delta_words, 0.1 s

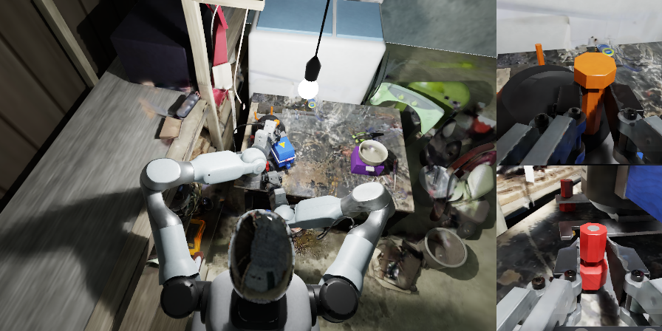R 78 1140 696, -19 19 96, 98 -3 20, 20. L 123 990 823, 37 32 87, 92 -4 -38, 16. Camera 1188, -1 85 52, 100 1 0

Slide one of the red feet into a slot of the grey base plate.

R left 5 down 1 away 10 tipnear 1 cw 1 close 13 L right 2 up 3 near 1 tipaway 0 close 16
